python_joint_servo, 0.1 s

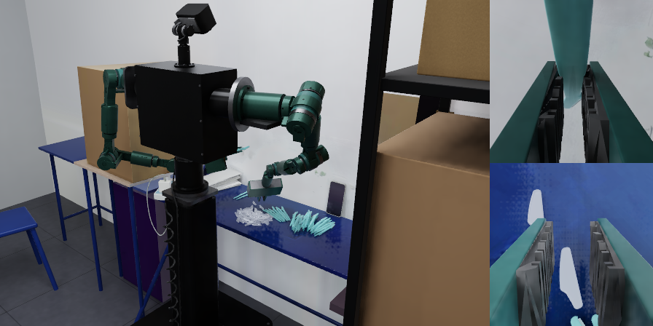R joints -55 99 42 -35 14 25 9, 469 76 49, 46 50 -73, 75 -66 3, 18. L joints 94 83 -55 -87 -17 -23 85, 382 138 301, 69 -69 20, -7 -34 -94, 10. Camera -1037 -1085 920, 72 60 -34, 64 -77 0
right.servo_j([-0.955, 1.735, 0.727, -0.619, 0.246, 0.432, 0.156])
right.gripper.move(0.018)
left.servo_j([1.634, 1.445, -0.962, -1.512, -0.292, -0.407, 1.486])
left.gripper.move(0.010)

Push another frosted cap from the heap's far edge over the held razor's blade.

right.servo_j([-0.947, 1.691, 0.663, -0.584, 0.580, 0.343, -0.134])
left.gripper.move(0.000)
